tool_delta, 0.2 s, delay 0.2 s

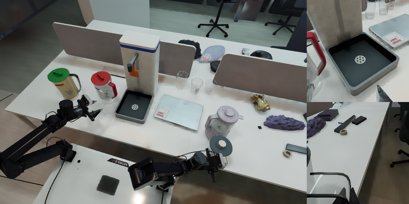R 382 906 269, 98 19 7, 6 8 -100, 8. L -324 814 582, 69 33 64, 65 9 -75, 70. Camera 1056, 1 80 60, 100 -1 0

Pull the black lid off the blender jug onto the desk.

R504460453523506499492 L511555500476497505501
